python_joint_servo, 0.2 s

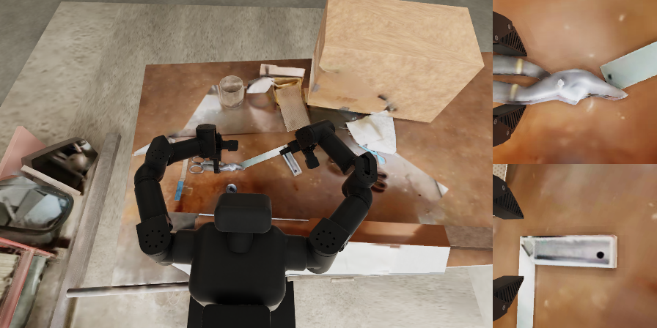R joints -78 -42 78 -75 87 -66 22, 585 -219 84, 39 12 -91, -44 90 -7, 74. L joints -90 26 -115 -75 34 45 -51, 515 150 7, 0 1 -100, -100 -3 0, 62. Camera -169 -26 1324, 47 2 -88, 4 -100 0
right.servo_j([-1.353, -0.741, 1.361, -1.307, 1.523, -1.155, 0.384])
right.gripper.move(0.074)
left.servo_j([-1.569, 0.446, -2.001, -1.312, 0.586, 0.790, -0.898])
left.gripper.move(0.062)

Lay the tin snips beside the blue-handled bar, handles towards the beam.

left.servo_j([-1.575, 0.446, -2.000, -1.319, 0.588, 0.798, -0.900])
left.gripper.move(0.041)
